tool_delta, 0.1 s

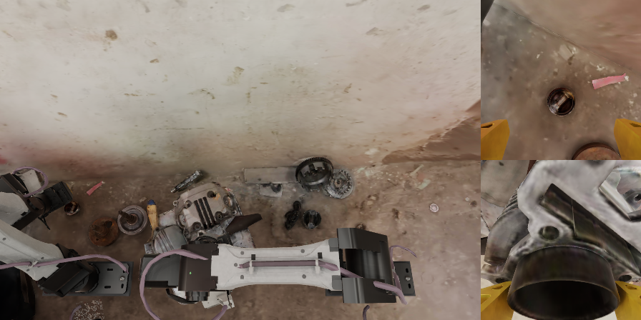R -89 788 80, -5 96 29, -95 4 -32, 66. L -576 981 252, -24 88 41, 87 0 50, 74. Camera 893, -2 94 35, 100 2 0

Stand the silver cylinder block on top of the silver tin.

R492516504492495503459 L500500500500500500501
